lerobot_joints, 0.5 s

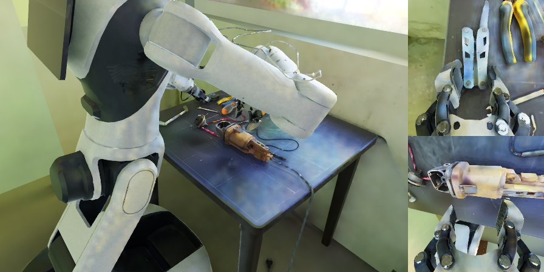R joints -27 -41 17 -108 2 54 66, 349 -129 122, 0 26 -97, 0 -97 -26, 71. L joints 78 -64 -65 -88 60 23 -31, 501 279 26, 75 5 -66, 5 -100 -1, 41. Camera -336 -725 649, 53 65 -55, 77 -64 0
{"right_j1.pos": -27.4, "right_j2.pos": -40.9, "right_j3.pos": 17.3, "right_j4.pos": -108.4, "right_j5.pos": 1.9, "right_j6.pos": 53.7, "right_j7.pos": 66.5, "right_grip.pos": 59, "left_j1.pos": 77.7, "left_j2.pos": -64.0, "left_j3.pos": -64.8, "left_j4.pos": -88.3, "left_j5.pos": 59.7, "left_j6.pos": 23.4, "left_j7.pos": -31.0, "left_grip.pos": 34}

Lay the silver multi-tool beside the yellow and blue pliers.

{"right_j1.pos": -28.1, "right_j2.pos": -41.9, "right_j3.pos": 16.4, "right_j4.pos": -106.1, "right_j5.pos": 1.7, "right_j6.pos": 51.6, "right_j7.pos": 65.5, "right_grip.pos": 12, "left_j1.pos": 78.5, "left_j2.pos": -62.8, "left_j3.pos": -65.1, "left_j4.pos": -91.6, "left_j5.pos": 59.8, "left_j6.pos": 24.5, "left_j7.pos": -33.7, "left_grip.pos": 50}
